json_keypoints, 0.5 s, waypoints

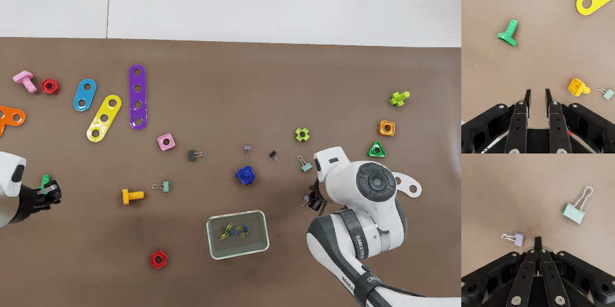R 482 -248 27, 0 1 -100, 88 -47 -1, 0. L 442 405 187, 0 0 -100, 52 -85 0, 23. Camera 451 16 883, 15 -3 -99, 1 -100 3
{"right": {"points": [482.7, -249.6, 146.9, 473.5, -243.7, 27.0, 491.2, -253.1, 26.8]}, "left": {"points": [441.8, 405.2, 306.8, 452.8, 387.4, 186.7, 430.6, 423.6, 186.8]}}

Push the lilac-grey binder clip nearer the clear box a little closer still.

{"right": {"points": [481.2, -247.3, 127.7, 472.0, -242.1, 7.8, 489.4, -251.9, 7.7]}, "left": {"points": [441.8, 405.0, 306.8, 452.7, 387.4, 186.7, 430.6, 423.3, 186.8]}}
